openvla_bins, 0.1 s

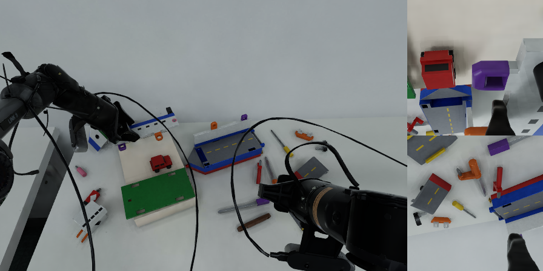R 150 96 435, -2 5 100, -99 -17 -1, 33. L -185 -14 642, 48 39 79, -37 -72 58, 46. Camera 585, -3 -68 -73

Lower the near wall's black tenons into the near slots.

126 128 128 129 127 119 82 138 131 122 126 132 128 0
